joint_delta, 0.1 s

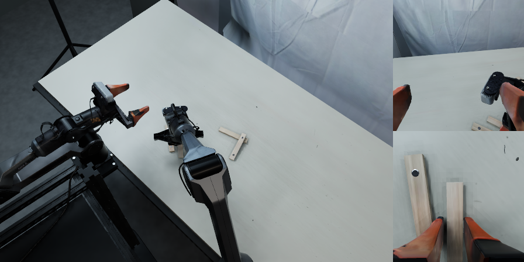R joints 64 133 -98 -4 47 19, 237 142 13, 16 17 -97, 73 -68 0, 18. L joints -2 1 0 0 14 0, 181 272 202, 98 -14 -17, -15 -99 -2, 100. Camera -161 -305 1074, 38 35 -86, 68 -73 0

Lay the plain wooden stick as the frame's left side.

R499491497498521503488
